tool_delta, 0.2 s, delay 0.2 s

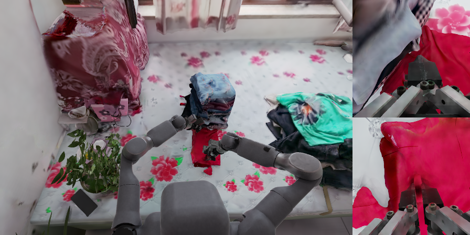R 208 1113 535, -33 94 8, 9 -6 99, 10. L 219 1053 761, 68 63 36, 34 16 -93, 0. Camera 1141, 1 78 63, 100 -1 0

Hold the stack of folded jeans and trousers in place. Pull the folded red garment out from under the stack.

R493430501508501498490 L499497498501500500500
